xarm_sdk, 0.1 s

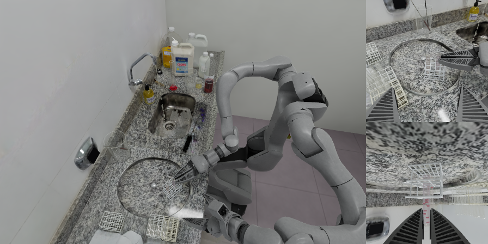R 473 336 249, 74 61 -28, -64 77 1, 12. L 360 467 319, 67 -38 -64, -50 -87 0, 118. Camera 360 724 1153, 13 -64 -75, -98 -20 0
right.set_servo_cartesian([472.6, 336.3, 249.4, 178.9, 73.6, -141.5])
right.set_gripper_position(87)
left.set_servo_cartesian([360.3, 466.7, 318.7, -179.7, -50.3, -30.3])
left.set_gripper_position(838)

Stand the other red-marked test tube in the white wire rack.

right.set_servo_cartesian([473.0, 335.4, 242.8, 178.8, 73.6, -141.6])
right.set_gripper_position(49)
left.set_servo_cartesian([360.3, 466.5, 318.7, -179.6, -50.3, -30.3])
left.set_gripper_position(850)
